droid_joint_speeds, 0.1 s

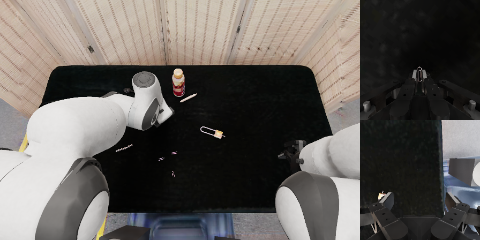R joints -1 -41 0 -153 0 112 44, 332 -255 308, 1 -1 -100, -100 -1 -1, 85. L joints -6 28 -2 -123 2 151 77, 567 164 30, 1 0 -100, -73 68 -1, 7. Camera 237 12 857, 38 5 -92, 11 -99 -2

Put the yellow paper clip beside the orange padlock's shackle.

[0.00, 0.00, 0.00, 0.00, 0.00, 0.00, 0.00, 0.00, -0.25, -0.15, 0.00, -0.16, 0.01, 0.00, -0.56, 1.00]
